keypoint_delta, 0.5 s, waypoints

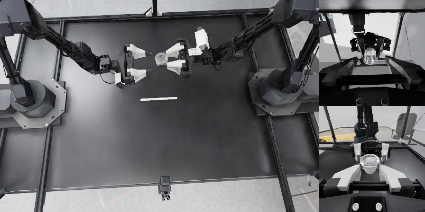R 11 642 408, -100 1 -5, -5 0 100, 33. L -36 643 407, 100 -2 7, -7 2 100, 66. Camera 773, 0 94 34, 100 0 0

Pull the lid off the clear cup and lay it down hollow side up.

R500500500499500505500500496 L500495500500495500500497500
